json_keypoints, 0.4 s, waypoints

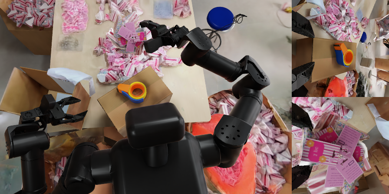R 590 -37 526, 56 55 -62, 64 19 75, 74. L 288 287 451, 33 -69 -64, -88 -47 4, 64. Camera 3 27 1342, 30 -4 -95, -15 -99 0
{"right": {"points": [522.6, -102.8, 600.5, 559.8, -46.0, 491.0, 619.7, -27.9, 560.9]}, "left": {"points": [247.7, 369.4, 528.3, 250.6, 267.1, 452.9, 324.7, 306.5, 449.2]}}

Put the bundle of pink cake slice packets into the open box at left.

{"right": {"points": [522.7, -102.9, 600.7, 572.6, -42.4, 505.9, 607.2, -31.9, 546.3]}, "left": {"points": [348.3, 344.7, 496.3, 363.6, 220.0, 476.7, 431.6, 260.9, 449.5]}}
